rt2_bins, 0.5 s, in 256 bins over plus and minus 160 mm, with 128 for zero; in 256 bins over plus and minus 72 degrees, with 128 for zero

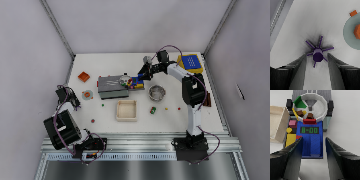R 411 0 156, -12 96 -24, 99 12 1, 43. L 263 455 47, 57 32 -76, 50 -87 0, 39. Camera -177 15 966, 51 2 -86, 0 -100 -2

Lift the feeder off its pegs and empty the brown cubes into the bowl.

0 128 128 128 128 128 128 128 128 128 128 128 128 128 135
